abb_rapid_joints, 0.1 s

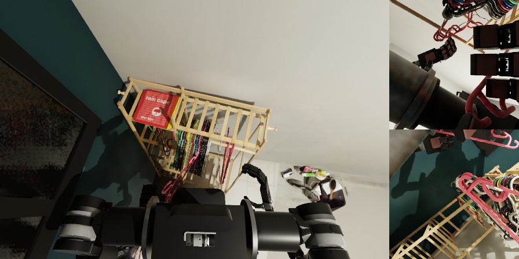R joints 73 -70 -102 -58 6 -86 71, 174 -273 148, -3 74 68, 94 25 -24, 111, tips -35 86 166, 50 204 222, 46 231 198, 45 250 166. L joints 107 94 -48 -42 1 -116 -46, 77 203 212, -42 -50 76, -88 43 -21, 28, tips -23 -99 156, -26 -147 162, -41 -142 118, -39 -160 92. Camera 74 8 1368, 37 2 -93, 3 -100 -1
T_ROB_R: MoveAbsJ [73.3,-70.2,-101.6,-57.8,6.1,-86.0,71.0], vmax, fine, tool0;
T_ROB_R: g_MoveTo 111.2;
T_ROB_R: Set_thumb [-34.9,85.8,166.2];
T_ROB_R: Set_index [50.1,203.9,222.0];
T_ROB_R: Set_middle [46.4,231.3,197.7];
T_ROB_R: Set_ring [45.3,250.3,165.9];
T_ROB_L: MoveAbsJ [106.9,93.7,-47.7,-42.0,0.8,-116.1,-45.7], vmax, fine, tool0;
T_ROB_L: g_MoveTo 28.0;
T_ROB_L: Set_thumb [-22.6,-98.6,156.1];
T_ROB_L: Set_index [-26.4,-147.1,161.8];
T_ROB_L: Set_middle [-40.7,-142.1,118.0];
T_ROB_L: Set_ring [-39.5,-160.0,91.7];

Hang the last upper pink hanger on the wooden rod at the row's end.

T_ROB_R: MoveAbsJ [76.4,-65.6,-103.9,-58.2,4.2,-86.0,76.9], vmax, fine, tool0;
T_ROB_R: g_MoveTo 111.0;
T_ROB_R: Set_thumb [-34.8,86.0,165.8];
T_ROB_R: Set_index [50.7,204.1,222.1];
T_ROB_R: Set_middle [47.1,231.5,197.9];
T_ROB_R: Set_ring [46.1,250.5,166.0];
T_ROB_L: MoveAbsJ [102.6,93.8,-44.7,-44.6,3.7,-110.9,-48.4], vmax, fine, tool0;
T_ROB_L: g_MoveTo 26.5;
T_ROB_L: Set_thumb [-22.7,-98.6,156.2];
T_ROB_L: Set_index [-26.6,-146.9,161.6];
T_ROB_L: Set_middle [-40.8,-142.4,118.2];
T_ROB_L: Set_ring [-39.5,-160.3,91.8];
